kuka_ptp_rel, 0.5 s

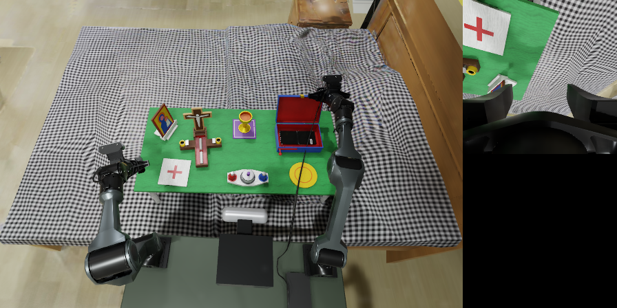R joints -8 143 -128 19 28 -23, 682 -351 449, 83 4 -56, -5 100 0, 35. L joints 21 68 -42 1 39 0, 263 397 460, 50 18 -85, -34 94 0, 71. Camera -138 21 1347, 47 1 -88, 5 -100 2

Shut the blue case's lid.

R: PTP_REL {A1 0.01, A2 0.52, A3 -0.74, A4 -0.16, A5 0.22, A6 0.19}
R: GRIP(34.0)
L: GRIP(70.9)
